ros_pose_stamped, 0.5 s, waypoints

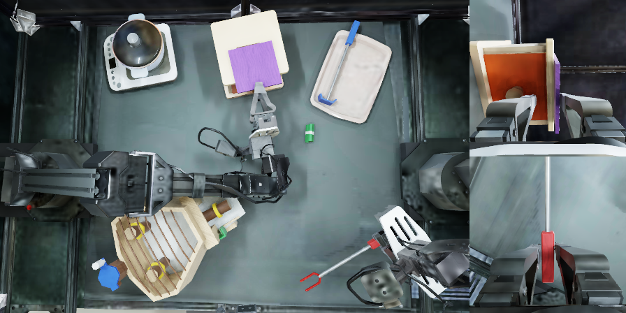R -121 -272 124, -8 13 -99, 86 51 0, 14. L 203 -28 101, 98 20 0, 0 -2 100, 30. Camera -1 5 702, 9 3 -100, 0 -100 -3
right_pose: {position: {x: -0.1208, y: -0.2722, z: 0.1236}, orientation: {x: -0.493, y: -0.866, z: -0.038, w: 0.070}}
right_gripper: {position: 0.0145}
left_pose: {position: {x: 0.2027, y: -0.0278, z: 0.1011}, orientation: {x: 0.451, y: 0.543, z: 0.554, w: 0.442}}
left_gripper: {position: 0.0298}

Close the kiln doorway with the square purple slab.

right_pose: {position: {x: -0.1208, y: -0.2718, z: 0.1239}, orientation: {x: -0.493, y: -0.866, z: -0.039, w: 0.074}}
right_gripper: {position: 0.0000}
left_pose: {position: {x: 0.2066, y: -0.0278, z: 0.1087}, orientation: {x: 0.446, y: 0.555, z: 0.545, w: 0.444}}
left_gripper: {position: 0.0000}
